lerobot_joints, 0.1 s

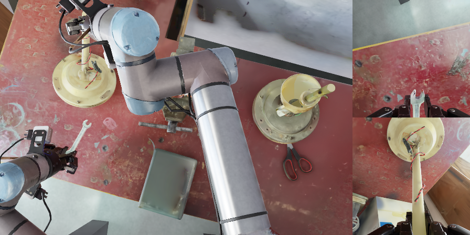R joints 108 -60 71 -137 -66 2, 707 180 321, 38 55 -74, -49 80 34, 21. L joints 60 -102 147 -153 -88 -6, 388 249 85, 28 -11 -95, 38 93 0, 24. Camera 374 -78 1058, 16 2 -99, 11 -99 0
{"right_j1.pos": 107.9, "right_j2.pos": -59.7, "right_j3.pos": 70.8, "right_j4.pos": -136.6, "right_j5.pos": -65.7, "right_j6.pos": 2.0, "right_grip.pos": 24, "left_j1.pos": 60.1, "left_j2.pos": -101.5, "left_j3.pos": 147.1, "left_j4.pos": -152.6, "left_j5.pos": -87.6, "left_j6.pos": -6.4, "left_grip.pos": 27}

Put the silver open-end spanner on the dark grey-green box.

{"right_j1.pos": 114.4, "right_j2.pos": -63.1, "right_j3.pos": 76.3, "right_j4.pos": -143.3, "right_j5.pos": -76.1, "right_j6.pos": 2.1, "right_grip.pos": 0, "left_j1.pos": 39.8, "left_j2.pos": -110.2, "left_j3.pos": 146.3, "left_j4.pos": -140.9, "left_j5.pos": -80.6, "left_j6.pos": -30.4, "left_grip.pos": 0}
